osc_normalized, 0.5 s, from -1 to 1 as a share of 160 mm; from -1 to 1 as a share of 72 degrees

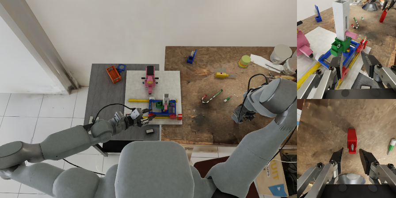R 398 -486 87, 14 -22 -97, 83 55 0, 34. L 393 0 140, 45 -75 -49, -83 -55 6, 36. Camera -7 4 1229, 40 2 -91, 1 -100 -1

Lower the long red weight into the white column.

[0.007, -0.002, -0.007, 0.003, 0.004, 0.001, 1.00, 0.000, 0.000, 0.000, 0.000, 0.000, 0.000, 0.27]
